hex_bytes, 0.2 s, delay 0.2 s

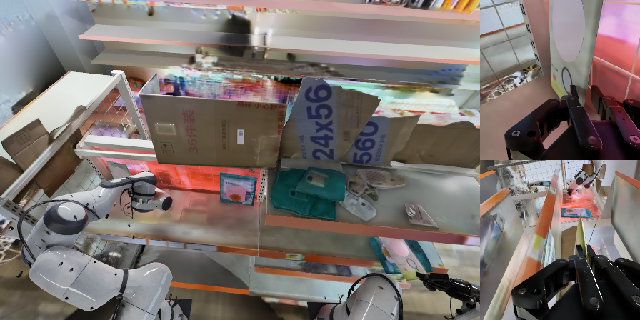R 813 1047 253, -92 8 38, -3 -99 13, 8. L -572 1072 722, -75 35 56, 63 13 77, 25. Camera 1138, 2 76 65, 100 -3 0

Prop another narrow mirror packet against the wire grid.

800800800800800800FF385B72775B79281082DB8C
